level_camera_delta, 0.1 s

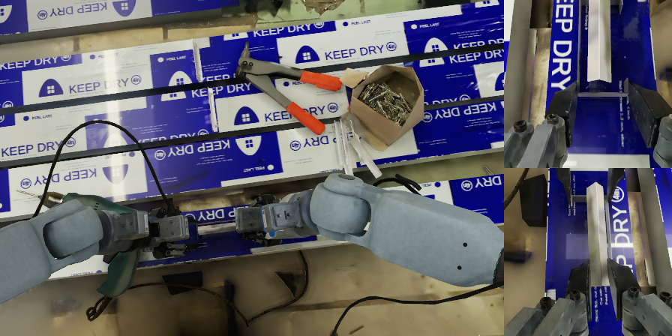R -26 1207 153, -55 83 1, -12 -9 99, 15. L -104 1233 140, 63 77 8, 13 0 -99, 40. Camera 1331, 0 98 22, 100 0 0

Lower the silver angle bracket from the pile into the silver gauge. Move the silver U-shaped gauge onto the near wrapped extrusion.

R501503498498500499485 L500500500500500500460
